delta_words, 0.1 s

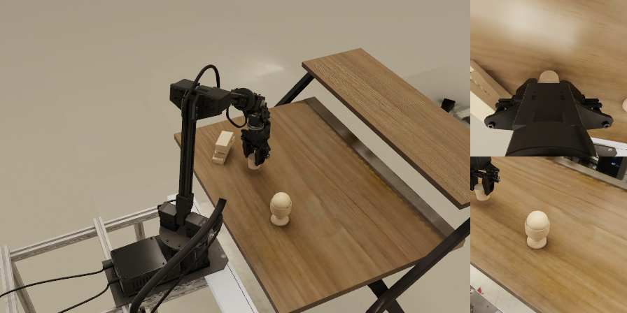R 46 821 982, 0 100 0, 62 1 -78, 29. Camera 869, 0 64 77, 100 0 0

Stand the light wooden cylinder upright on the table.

R right 2 down 5 away 1 tipnear 1 close 10
